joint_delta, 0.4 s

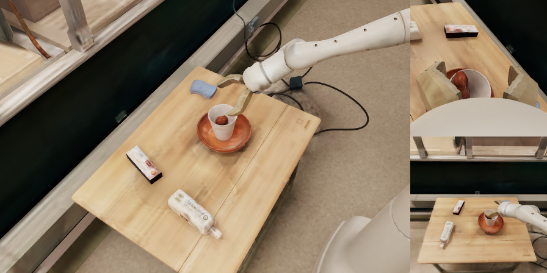R joints -35 48 60 86 -15 18 -49, 646 -107 221, 63 50 -59, 75 -59 30, 143. Camera 278 620 1045, 32 -53 -78, -85 -52 0

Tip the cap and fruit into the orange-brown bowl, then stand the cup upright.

R350579582672534198502500
